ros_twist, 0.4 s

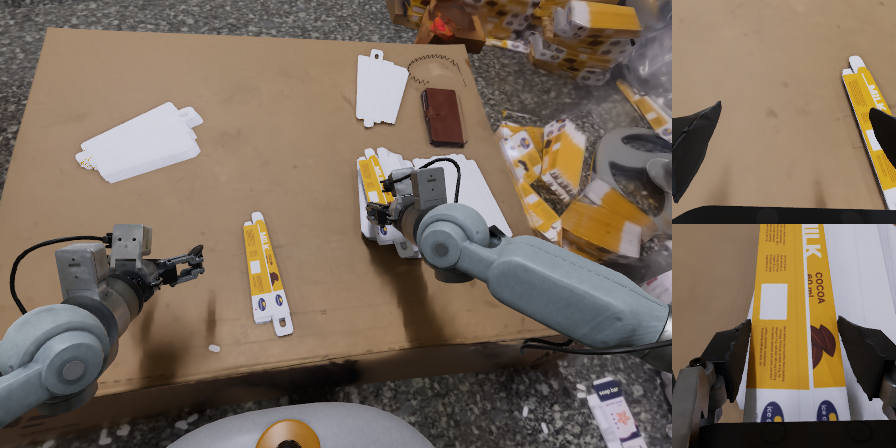R 528 -227 71, 63 2 -77, 10 -99 5, 55. L 441 166 111, 69 -26 -68, -17 -97 20, 91. Camera 121 35 804, 44 -19 -88, -13 -98 15

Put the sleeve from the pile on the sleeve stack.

right_twist: {linear: {x: -0.050, y: 0.102, z: -0.001}, angular: {x: 0.02, y: -0.02, z: 0.00}}
right_gripper: {position: 0.044}
left_twist: {linear: {x: 0.000, y: 0.000, z: 0.000}, angular: {x: 0.00, y: 0.00, z: 0.00}}
left_gripper: {position: 0.092}
